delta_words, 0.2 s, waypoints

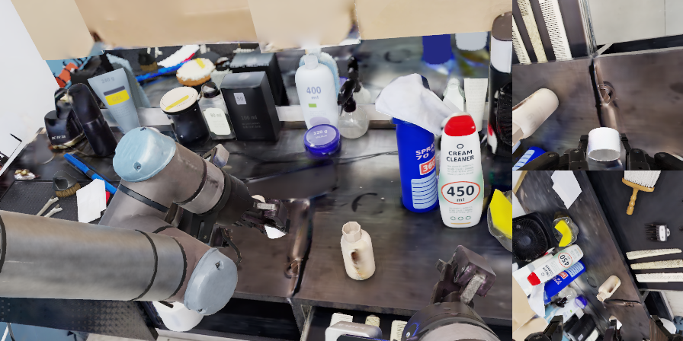R 46 556 374, -4 63 77, -62 59 -52, 88. L -144 750 699, 41 87 28, -87 28 42, 35. Camera 844, -15 66 74, 97 23 0

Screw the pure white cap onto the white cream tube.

R left 13 down 8 away 17 tipaway 3 ccw 3 tipright 2 L right 2 up 10 near 5 tipnear 7 ccw 2 tipright 1 close 35
